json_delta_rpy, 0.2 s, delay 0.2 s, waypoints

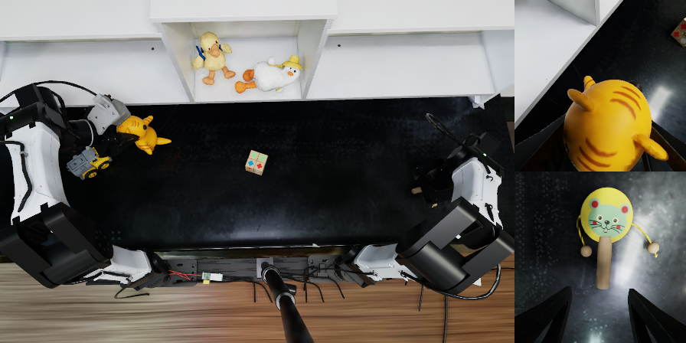R 208 -470 50, 2 -12 -99, -97 -25 1, 50. L 347 290 161, 37 -59 -71, -84 -54 1, 54. Camera 53 -1 870, 25 -2 -97, -3 -100 2

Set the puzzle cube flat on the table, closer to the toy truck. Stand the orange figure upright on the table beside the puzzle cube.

{"right": {"position": {"x": -2.4, "y": 2.4, "z": -2.1}, "rotation": {"roll": 0.5, "pitch": 0.4, "yaw": 0.1}, "grip": 0.53}, "left": {"position": {"x": -9.1, "y": -72.9, "z": 10.8}, "rotation": {"roll": -1.1, "pitch": 0.0, "yaw": -3.5}, "grip": 0.15}}
